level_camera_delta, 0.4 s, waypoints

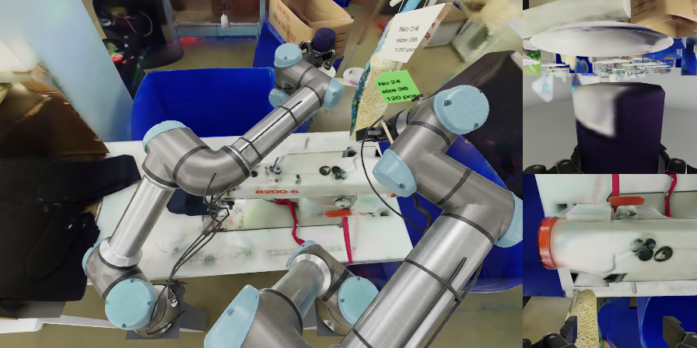R 321 576 461, 0 87 50, -100 2 -3, 88. L 234 594 903, 54 -8 84, -84 0 54, 71. Camera 1459, 1 86 52, 100 -2 0

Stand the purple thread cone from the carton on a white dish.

L516510498499505500460
